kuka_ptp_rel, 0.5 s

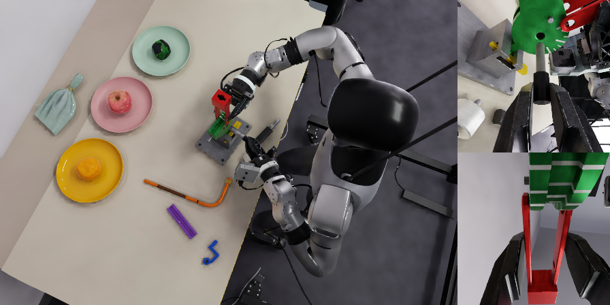R joints -70 -59 81 9 -95 27 -47, 307 -12 178, 17 99 -2, -99 17 -1, 35. L joints 8 28 -22 -47 -86 18 27, 221 10 110, 76 -61 -23, -10 -45 89, 15. Camera 153 304 972, 12 -27 -96, -91 -40 0

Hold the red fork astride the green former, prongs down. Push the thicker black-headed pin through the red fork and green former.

R: PTP_REL {A1 1.79, A2 2.10, A3 0.47, A4 2.85, A5 -0.87, A6 2.08, A7 -0.88}
R: GRIP(0.0)
L: GRIP(0.0)
